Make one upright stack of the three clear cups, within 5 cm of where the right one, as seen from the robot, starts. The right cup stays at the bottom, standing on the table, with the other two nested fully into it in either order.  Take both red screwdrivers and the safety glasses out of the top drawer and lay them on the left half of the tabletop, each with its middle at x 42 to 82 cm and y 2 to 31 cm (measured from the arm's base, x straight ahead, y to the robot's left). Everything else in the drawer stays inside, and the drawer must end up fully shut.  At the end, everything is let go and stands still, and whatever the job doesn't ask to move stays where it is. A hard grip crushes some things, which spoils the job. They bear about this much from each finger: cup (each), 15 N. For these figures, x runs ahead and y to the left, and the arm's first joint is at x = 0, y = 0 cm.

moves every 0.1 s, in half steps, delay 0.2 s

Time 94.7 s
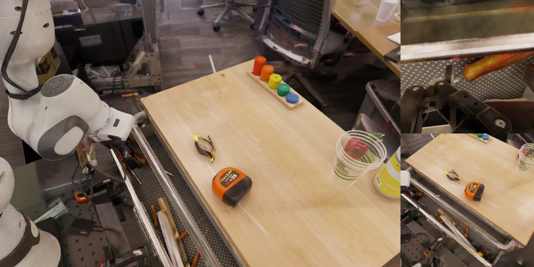C548 R455677383530594518458496591084e422521355

R526536508497500492500
R522524503499498492500
R508508497499506496500
R495498493496514501500e462492501
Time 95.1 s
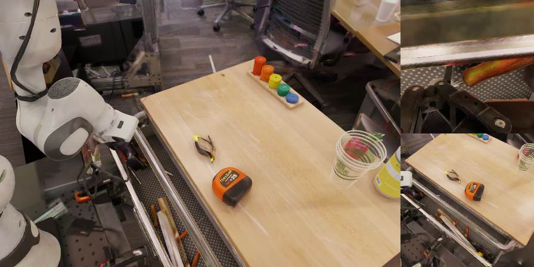C548 R457681384531594516460498591084e421524358

R485494493496518506500e454482491
R477488495496522508500
R477486502496516508492
R482486504498510507492
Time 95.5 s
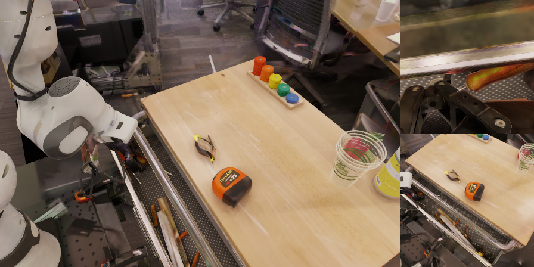C548 R455681382530595512467499595084e417523358

R489490506498506507486
R497494503498504507492
R513500489496498501483
R528504477495492498489
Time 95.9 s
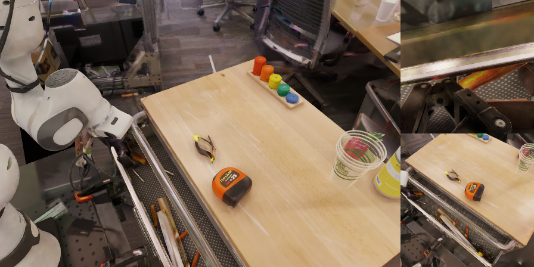C548 R451679384526596510472498596068e414520356

R537508468494486496480
R543510459492480495489
R543510459494478494491
R537512455493478492500
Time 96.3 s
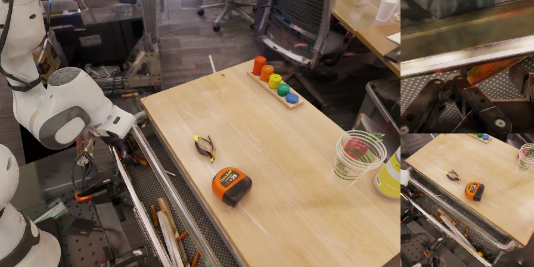C548 R454678383527596510469499595046e415520355

R531510463497480491500
R528510471498480490500
R509508495499478496500
R493508515498478501500
